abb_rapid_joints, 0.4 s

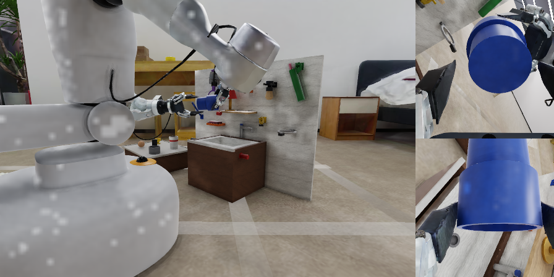R joints -24 46 -8 104 -4 20 -66, 439 -12 418, 8 79 -60, 54 47 69, 68. L joints 32 -25 50 -111 -112 -22 32, 399 36 411, 59 -80 7, -43 -24 87, 75. Camera -212 -768 448, 62 76 -18, 77 -63 0
T_ROB_R: MoveAbsJ [-24.2,45.9,-7.6,103.8,-3.9,19.6,-65.8], vmax, fine, tool0;
T_ROB_R: g_MoveTo 67.8;
T_ROB_L: MoveAbsJ [32.1,-24.7,49.7,-110.6,-111.7,-21.8,32.2], vmax, fine, tool0;
T_ROB_L: g_MoveTo 75.1;

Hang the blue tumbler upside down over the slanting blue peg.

T_ROB_R: g_MoveTo 51.1;
T_ROB_L: MoveAbsJ [31.1,-26.5,49.4,-110.2,-111.4,-21.4,30.4], vmax, fine, tool0;
T_ROB_L: g_MoveTo 75.4;
